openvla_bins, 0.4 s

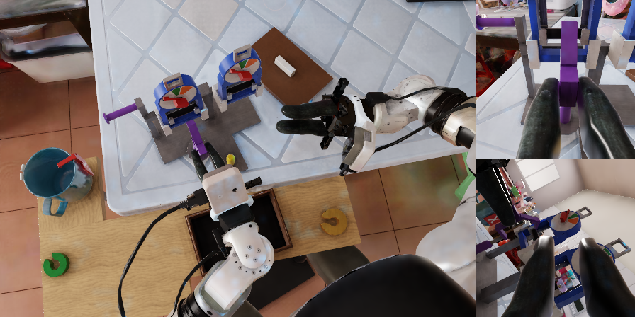R 70 -57 527, -95 6 -30, 20 -63 -75, 17. L -54 -10 560, -41 -84 35, 91 -39 13, 12. Camera 680, 0 -25 -97

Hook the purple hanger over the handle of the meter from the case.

128 128 128 129 129 127 57 128 128 128 129 128 128 0
